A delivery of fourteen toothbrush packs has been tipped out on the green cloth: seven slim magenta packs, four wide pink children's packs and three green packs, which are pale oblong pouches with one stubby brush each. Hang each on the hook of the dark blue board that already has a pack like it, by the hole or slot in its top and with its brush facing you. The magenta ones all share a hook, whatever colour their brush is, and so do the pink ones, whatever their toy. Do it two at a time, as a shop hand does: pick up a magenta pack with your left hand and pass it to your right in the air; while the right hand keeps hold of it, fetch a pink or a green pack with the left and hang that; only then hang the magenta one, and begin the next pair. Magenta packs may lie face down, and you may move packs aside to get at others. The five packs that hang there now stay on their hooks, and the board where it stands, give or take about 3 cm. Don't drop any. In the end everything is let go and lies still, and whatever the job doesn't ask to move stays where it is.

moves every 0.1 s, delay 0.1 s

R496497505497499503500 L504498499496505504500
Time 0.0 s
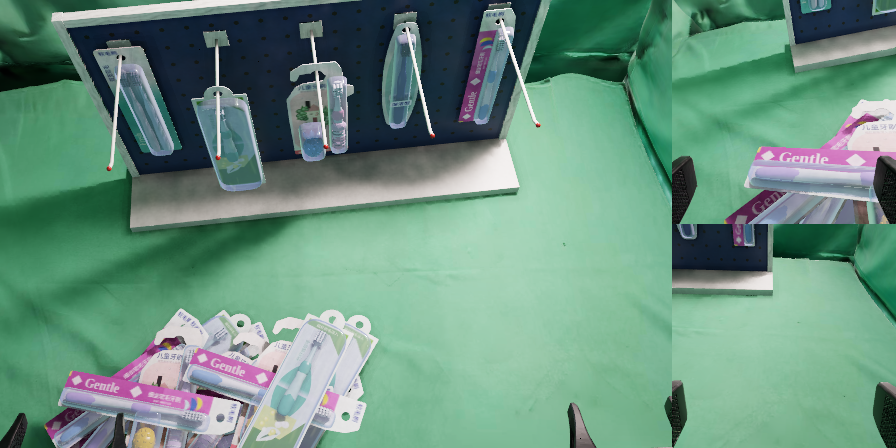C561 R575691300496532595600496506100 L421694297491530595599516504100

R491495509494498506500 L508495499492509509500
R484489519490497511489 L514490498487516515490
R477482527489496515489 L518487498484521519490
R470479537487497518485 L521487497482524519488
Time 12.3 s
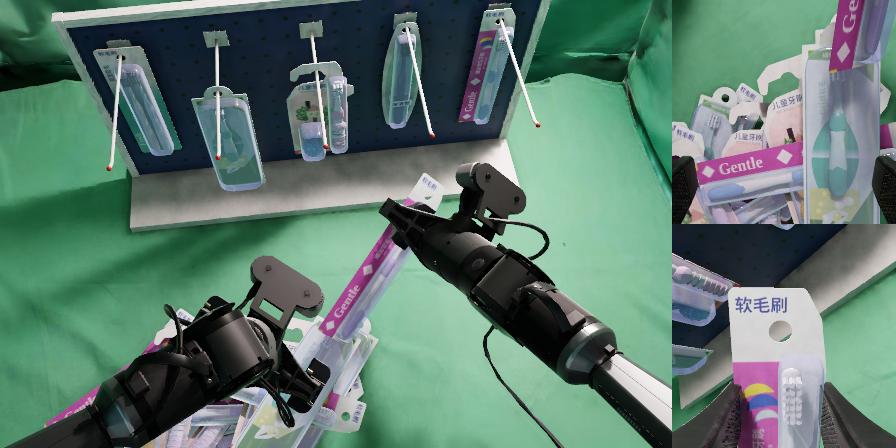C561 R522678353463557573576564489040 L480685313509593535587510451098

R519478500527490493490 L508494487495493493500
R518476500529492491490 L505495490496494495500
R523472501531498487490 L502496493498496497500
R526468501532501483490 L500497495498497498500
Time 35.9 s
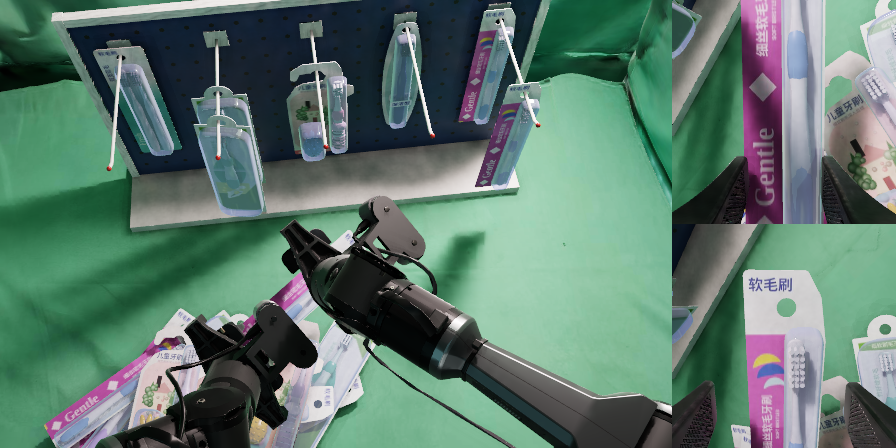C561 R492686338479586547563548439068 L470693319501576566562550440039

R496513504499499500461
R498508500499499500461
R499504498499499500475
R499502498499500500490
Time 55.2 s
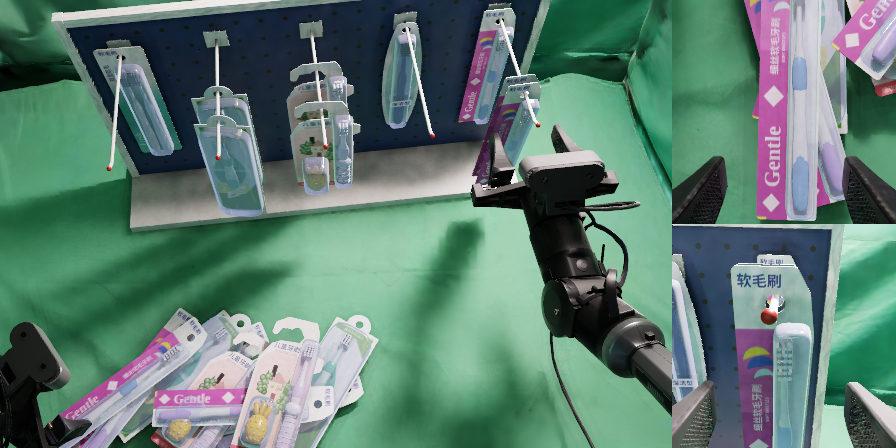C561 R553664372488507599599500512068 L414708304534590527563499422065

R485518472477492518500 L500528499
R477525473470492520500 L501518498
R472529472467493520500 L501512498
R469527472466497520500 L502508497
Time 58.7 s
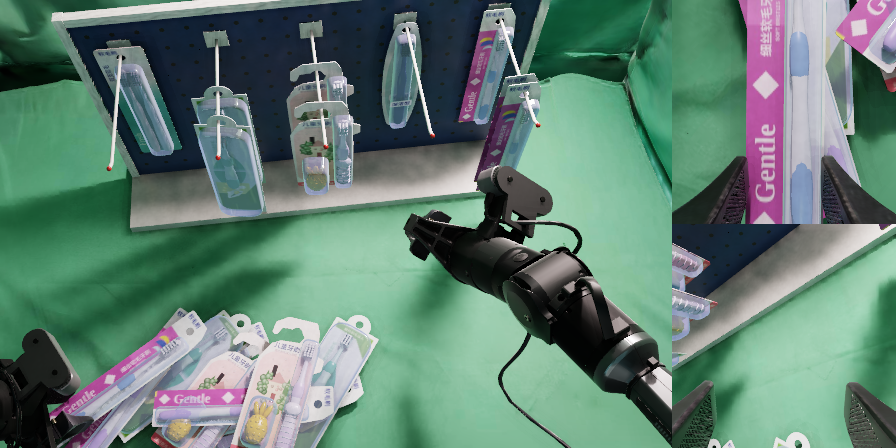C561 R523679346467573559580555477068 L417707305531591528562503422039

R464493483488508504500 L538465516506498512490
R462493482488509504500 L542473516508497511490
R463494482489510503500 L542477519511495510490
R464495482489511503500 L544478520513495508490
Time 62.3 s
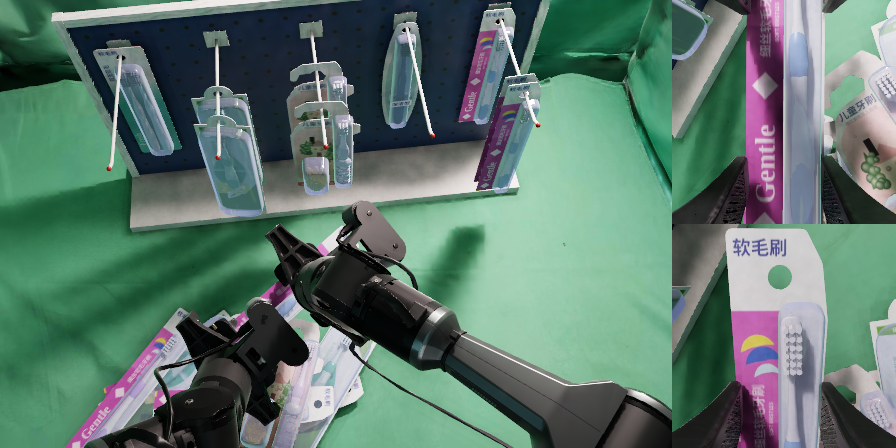C561 R486690337474587543562549438040 L468691320502574567562552441039

R502505500499501500490
R502504500
R503504500
R503504500
R503503501 L502500500
R503502501 L502499500
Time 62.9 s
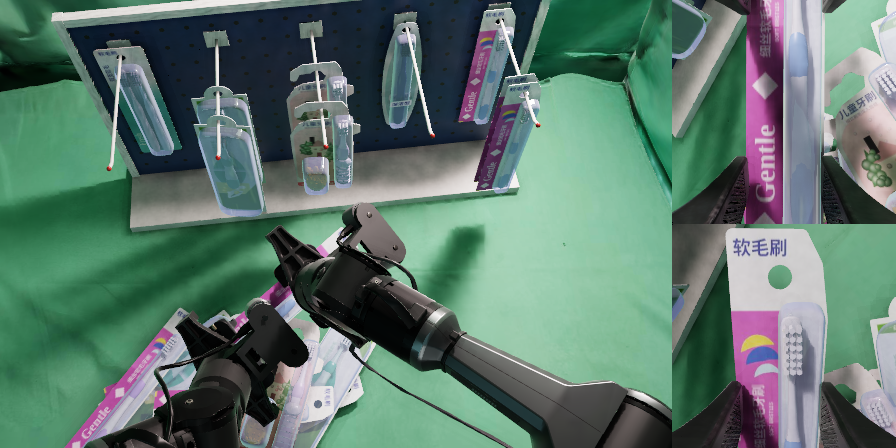C561 R486690337474587542561549438040 L468692320502574567561552441039

R503502501 L502499500
R503502501 L502499500
R502501501 L502499500
R502501501 L502499500
R502501501 L502499500
R502501501
R502501501
R502501501
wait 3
L501499500500500499528
L501499500500500499528
L498500501500499500518
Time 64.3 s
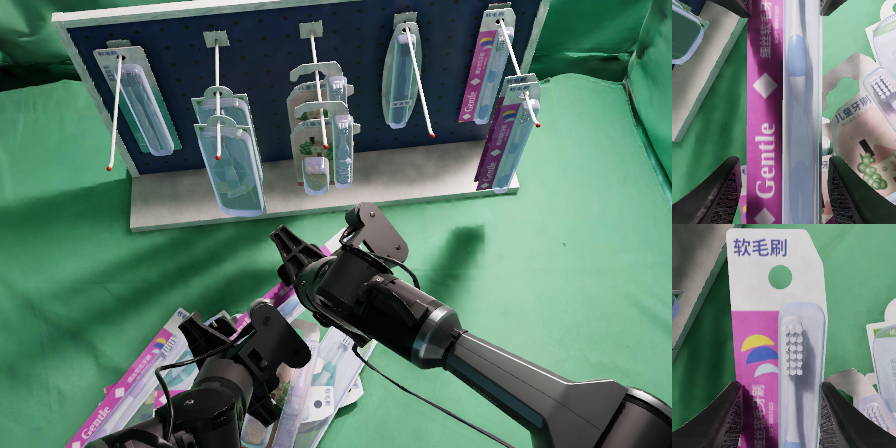C561 R489692339476588542561547436040 L471691320506574567561551439064

R493494495 L493503501500497502500
R492493494 L493503501499497502500
R494494496 L493503501499498502500
R495494497 L494503501
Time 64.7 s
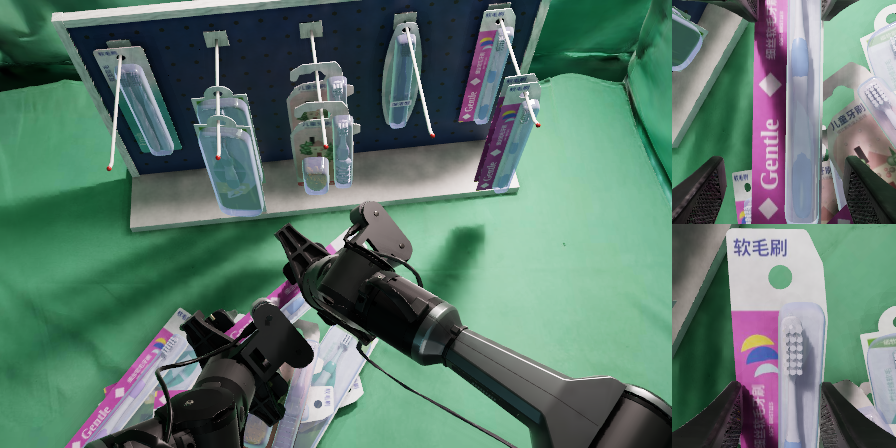C561 R488693338476588542562547437040 L471691320506574568562550440065

R496494498 L493493491
R497494499 L493483481
R510495510505494501490 L497484478495493497514
R522496520510489500490 L503489481490486492514
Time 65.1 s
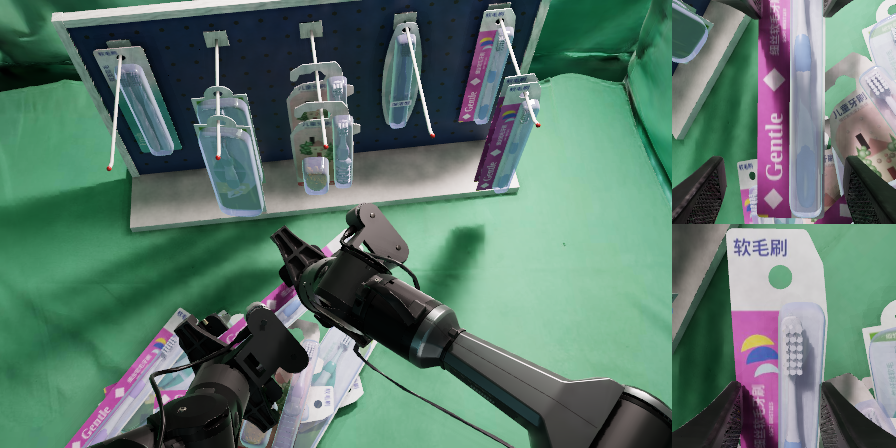C561 R488692338475587542563548438040 L469687316504574567563550441072

R543492526517481499490 L509497483484479486526
R559489529521477498490 L513503483480475482520
R568480523526475496490 L515507482478473481510
R570473517530476494490 L515509483478473482500
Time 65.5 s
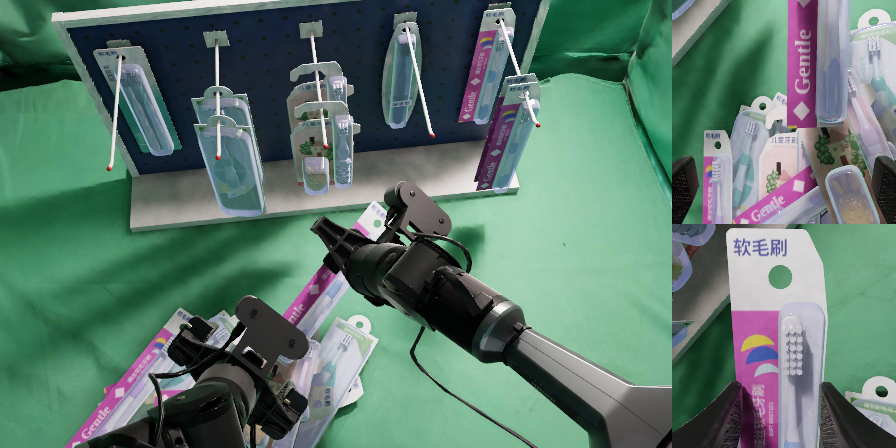C561 R506688346466579551575556464040 L473686311504585553584526452098

R566470510534481491490 L514508485481476485500
R564470508537486487490 L513507487484480488500
R560471506539492484490 L510505491488486491500
R558472505539496481490 L507504493491489494500
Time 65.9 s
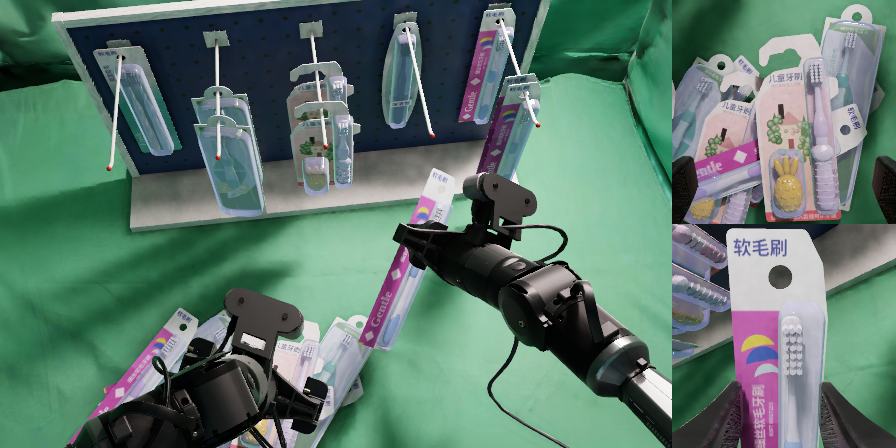C561 R527679348461560570585553502040 L477688307507592539595505471098

R556470504537501479490 L504502496494494497500
R555470504536503477490 L502502498497497499500
R551470506532506473490 L501502499
R548471508528509473490 L501502500
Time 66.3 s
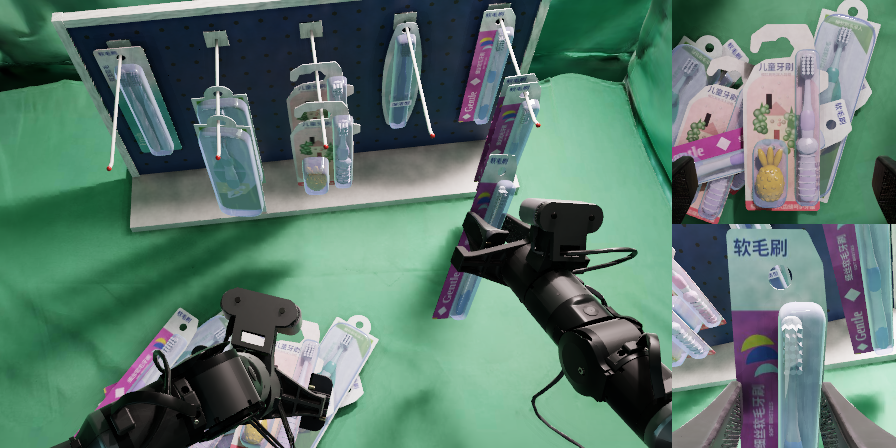C561 R543670350471536589594528519040 L478688306508593536597502475098

R540476510520510475490 L501502500
R533481510513510478490
R521491513507508485490
R513496516504505492490
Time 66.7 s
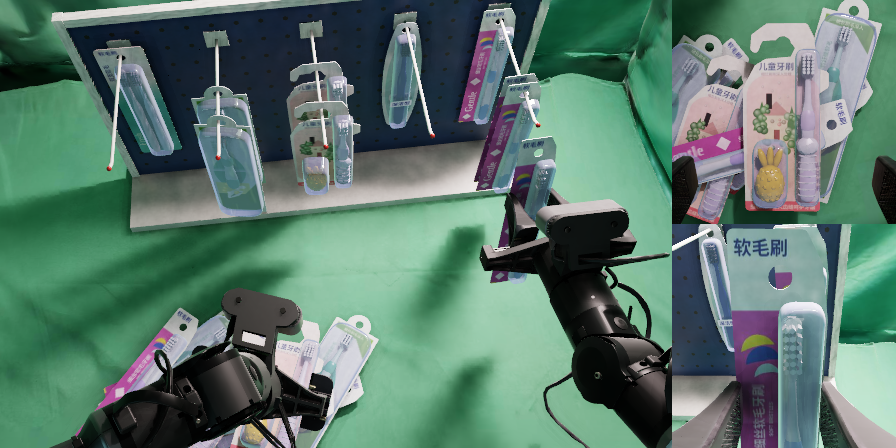C561 R552664353485525596599502515040 L478688306507593535597502475098

R507497514503503498490
R505500509502503499490
R505500505
R505499504
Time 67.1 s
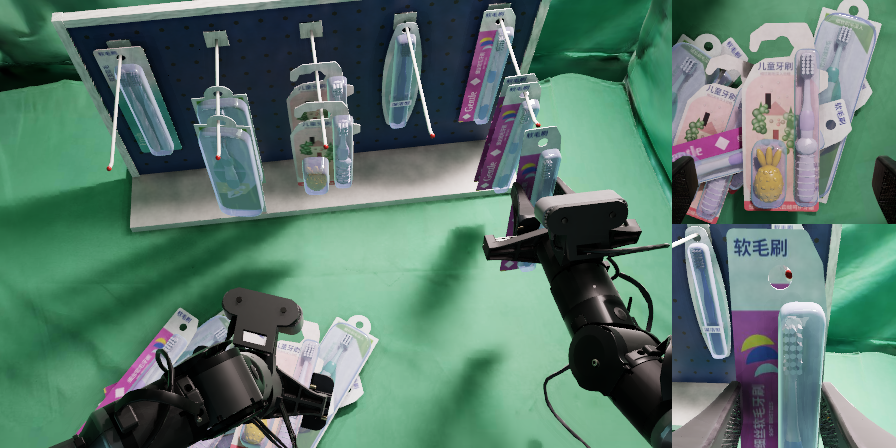C561 R553664355487524596599501513040 L478688306507593535597502476098

R504500504
R504500504
R503500503
R502500502
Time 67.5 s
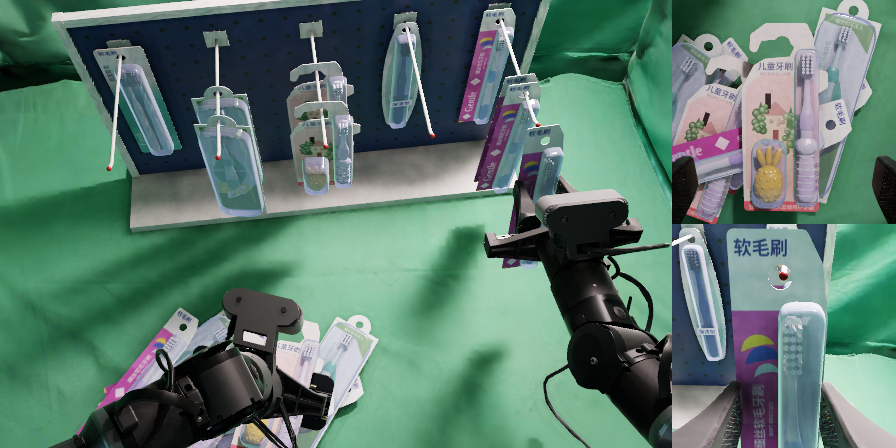C561 R554664356489523597599500512040 L478688306507593535597502476098

hold
hold
hold
hold
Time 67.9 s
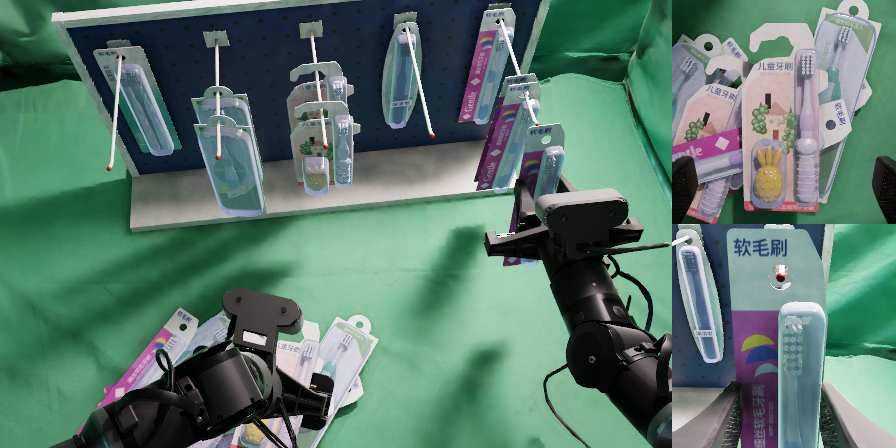C561 R554664356489523597599499511040 L478688306507593535597502476098

L500514510492499501500
L501527519484499502500
L502541520481501504500
L503547516482502504500
L504542509488503502500
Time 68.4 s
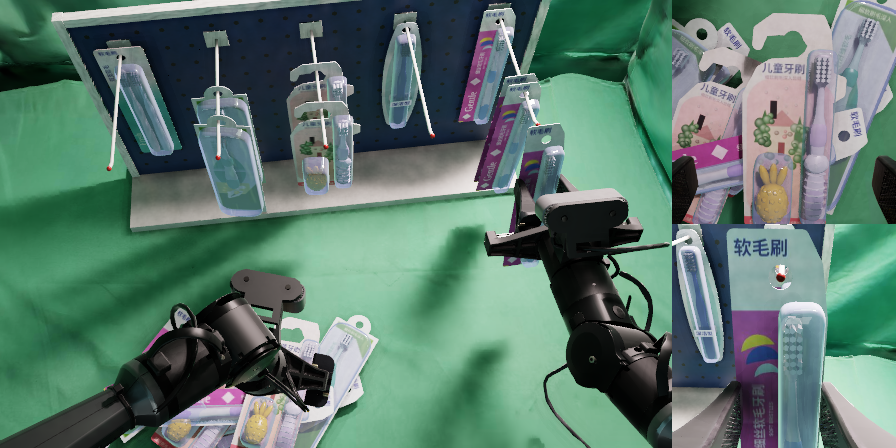C561 R554664356489523597599499511040 L477700312501599516598502478098

L505535505494502500500
L505526503
L503523501
L501515499
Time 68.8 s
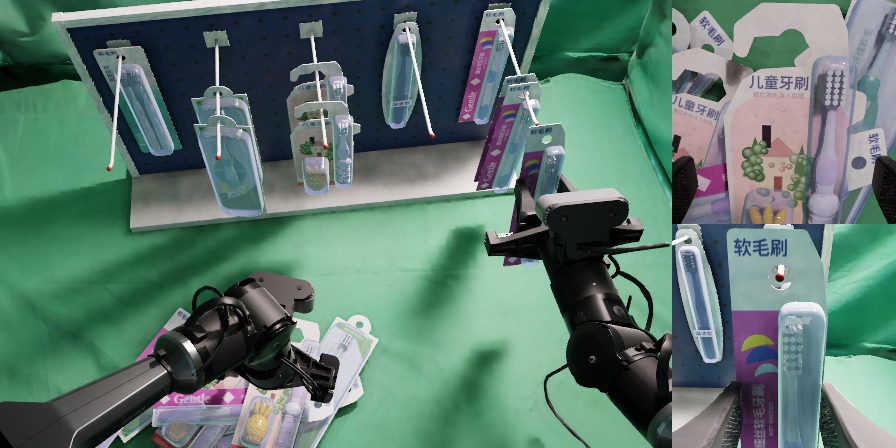C561 R554664356489523597599499511040 L478710313501599510597501477098

L501508499
L500504499
L500504499
L500504499
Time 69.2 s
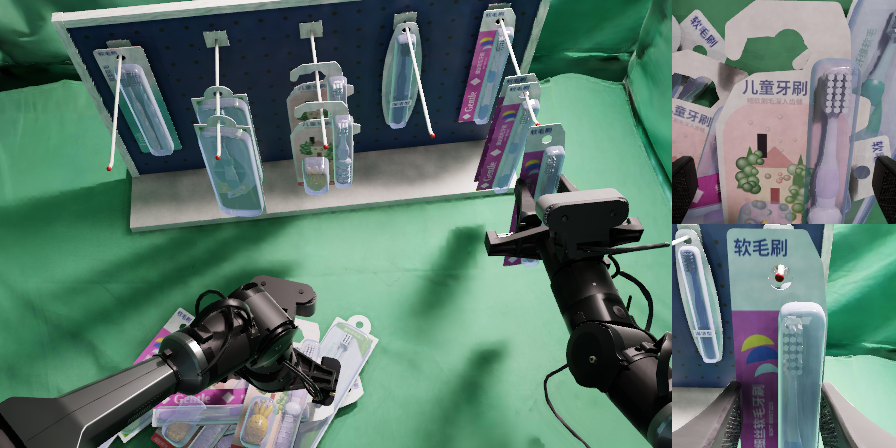C561 R554664356489523597599499511040 L478711313502599510597501477098

L500503499
L500503499
hold
hold
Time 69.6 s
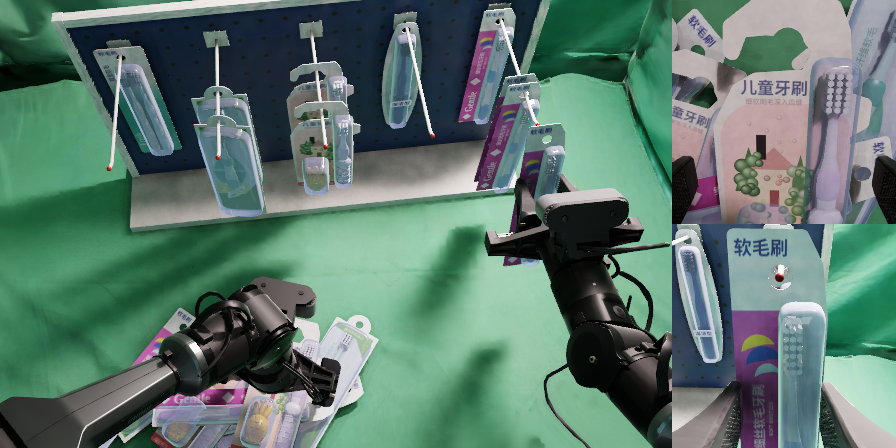C561 R554664356489523597599499511040 L478712313502599510597500477098

hold
hold
hold
L500500500500500500473
L500500500500500500473
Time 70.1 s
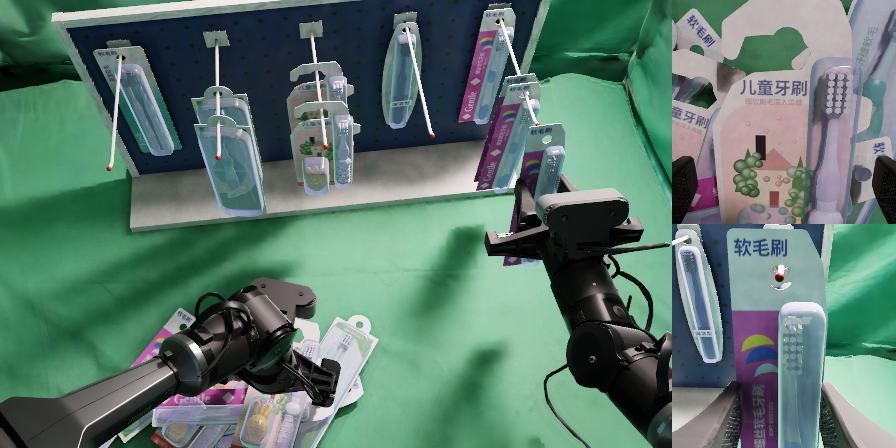C561 R554664356489523597599499511040 L478712313502599510597500477086

L500500500500500500485
L500500500500500500489
L500500500500500500489
L500500500500500500489
L500487500500500499490
L501475500501500498490
L503464503505501488490
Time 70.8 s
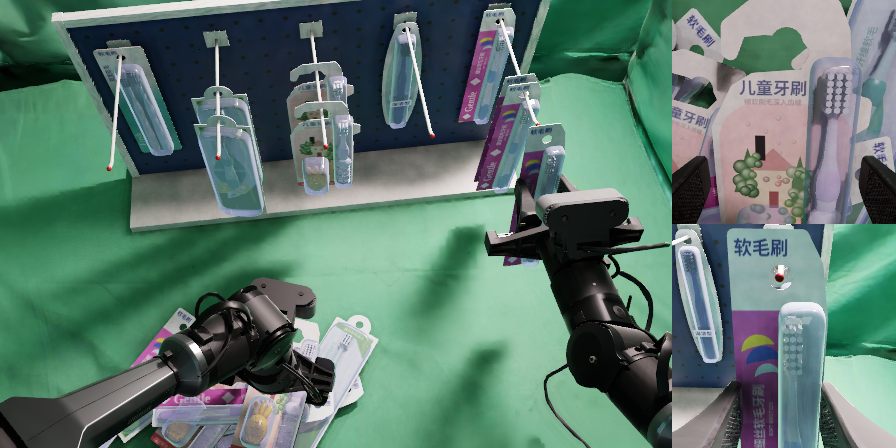C561 R554664356489523597599499511040 L478711313502599510597500477083

L506456507509503477490
L509455512514504469490
L511457517519504465490
L514460523525503466490
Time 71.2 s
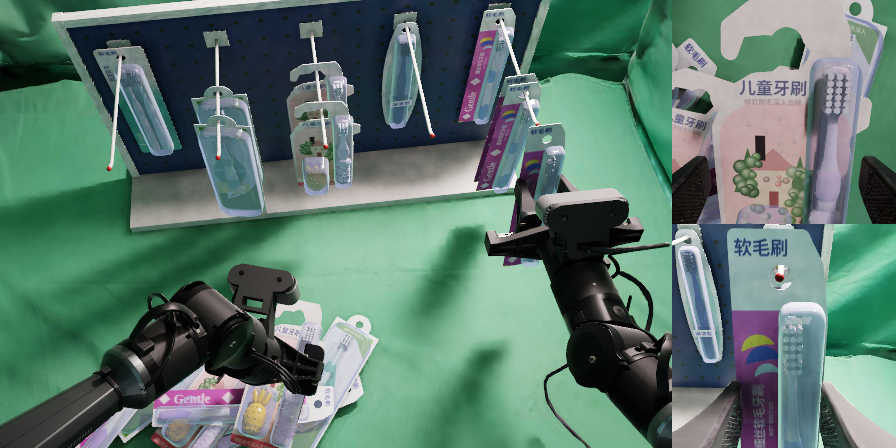C561 R554664356489523597599499511040 L480698315530593522593476472083

L517460527530502469490
L517462530535498475490
L515462532539495479490
L514461533541492484490
